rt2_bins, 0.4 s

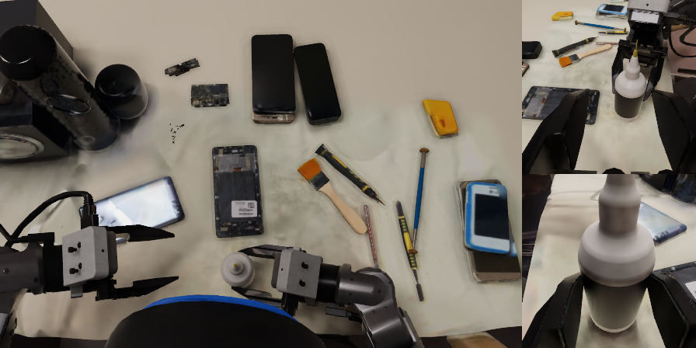R 146 17 54, 9 96 -27, 100 -10 -1, 43. L 149 102 151, 19 -91 -36, -98 -21 0, 45. Camera 105 -10 703, 27 2 -96, 7 -100 0

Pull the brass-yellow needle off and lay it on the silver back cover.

0 128 128 125 128 128 128 254 129 120 126 124 127 113 135
